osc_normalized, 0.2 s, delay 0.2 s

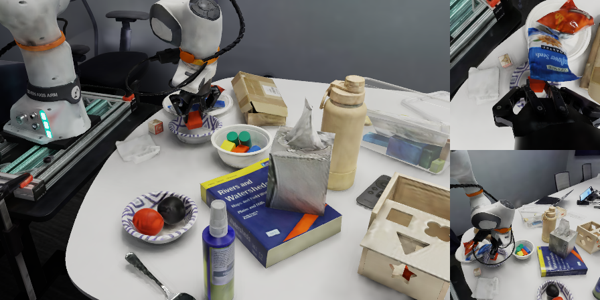R 313 141 61, -23 29 -93, 75 66 2, 39. Camera 689 -820 577, -24 82 -52, 96 28 0

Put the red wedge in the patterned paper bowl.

[-0.013, 0.007, -0.032, 0.000, 0.000, 0.004, 0.99]
